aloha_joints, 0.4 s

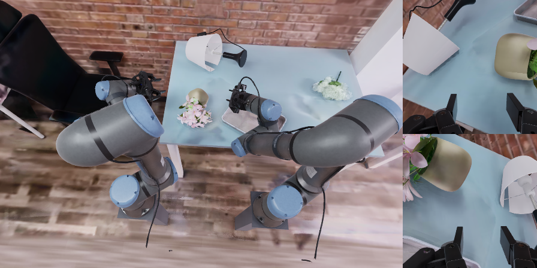R joints -54 -98 -141 23 89 -55, 511 -102 179, 66 46 -59, 72 -19 67, 44. L joints -56 -90 -136 -30 33 102, 537 248 192, 58 -61 -53, -81 -41 -42, 57. Camera -172 11 1047, 46 2 -89, 6 -100 1
[-0.969, -1.577, -2.366, -0.527, 0.581, 1.788, 0.66, -0.937, -1.703, -2.467, 0.394, 1.548, -0.964, 0.50]

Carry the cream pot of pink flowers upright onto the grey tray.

[-1.063, -1.855, -2.255, -0.511, 0.503, 2.110, 0.56, -0.943, -1.946, -2.388, 0.589, 1.646, -1.181, 0.42]
